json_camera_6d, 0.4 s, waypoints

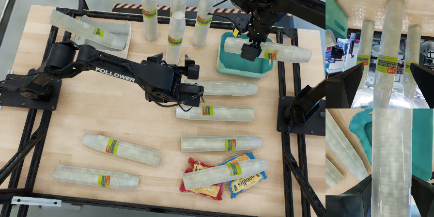R 308 -205 858, 12 32 94, 46 -86 24, 49. L 35 -168 813, 20 -69 70, -98 -12 16, 73. Camera 891, 1 -31 -95
{"right": {"position": [0.308, -0.205, 0.858], "rotation": [-0.882, -0.399, 0.250, 0.456, -0.857, 0.239], "gripper": 0.049}, "left": {"position": [0.035, -0.168, 0.813], "rotation": [0.031, 0.714, 0.699, -0.980, -0.116, 0.162], "gripper": 0.073}}

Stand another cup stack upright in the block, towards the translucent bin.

{"right": {"position": [0.233, -0.173, 0.824], "rotation": [-0.448, -0.870, 0.206, 0.891, -0.416, 0.184], "gripper": 0.007}, "left": {"position": [0.065, -0.106, 0.778], "rotation": [0.378, 0.884, 0.274, -0.755, 0.123, 0.644], "gripper": 0.074}}
